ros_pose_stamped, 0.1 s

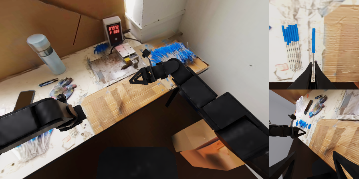R 515 24 166, -12 90 -42, 59 -28 -76, 69. L 373 282 57, 20 10 -98, 53 -85 2, 6. Base. Camera 217 25 602, 50 0 -87, 0 -100 0
right_pose: {position: {x: 0.5151, y: 0.0243, z: 0.1660}, orientation: {x: -0.790, y: -0.296, z: -0.119, w: 0.524}}
right_gripper: {position: 0.0691}
left_pose: {position: {x: 0.3729, y: 0.2822, z: 0.0567}, orientation: {x: -0.955, y: -0.273, z: -0.109, w: 0.021}}
left_gripper: {position: 0.0057}
base: {forward: 0.0000, left: 0.0000, turn_left: 0.000}

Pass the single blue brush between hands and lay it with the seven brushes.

right_pose: {position: {x: 0.5149, y: 0.0218, z: 0.1647}, orientation: {x: -0.791, y: -0.297, z: -0.117, w: 0.522}}
right_gripper: {position: 0.0696}
left_pose: {position: {x: 0.3708, y: 0.2858, z: 0.0424}, orientation: {x: -0.955, y: -0.275, z: -0.106, w: 0.022}}
left_gripper: {position: 0.0000}
